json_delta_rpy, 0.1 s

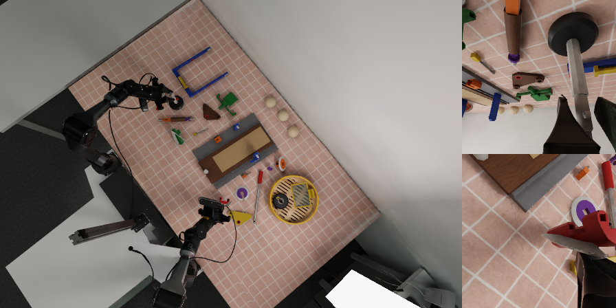R 283 -187 80, 58 5 -81, 57 -74 36, 2. L 412 344 115, 56 -30 -77, 44 90 -2, 32. Camera 341 -178 1400, 9 11 -99, 78 -63 0

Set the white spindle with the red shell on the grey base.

{"right": {"grip": 0.00}, "left": {"grip": 0.33}}
